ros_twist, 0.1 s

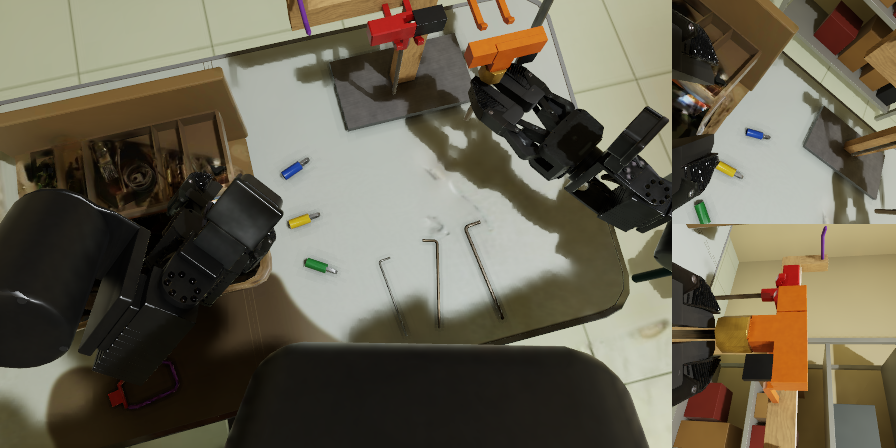R 451 -254 154, 85 53 -2, 53 -85 0, 12. L 350 106 181, 60 -24 -76, -70 -62 -36, 46. Camera 156 24 780, 23 -5 -97, -23 -97 0

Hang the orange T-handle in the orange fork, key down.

right_twist: {linear: {x: 0.015, y: -0.009, z: -0.002}, angular: {x: 0.00, y: 0.00, z: 0.00}}
right_gripper: {position: 0.000}
left_twist: {linear: {x: -0.015, y: 0.018, z: -0.007}, angular: {x: 0.02, y: 0.05, z: 0.07}}
left_gripper: {position: 0.046}
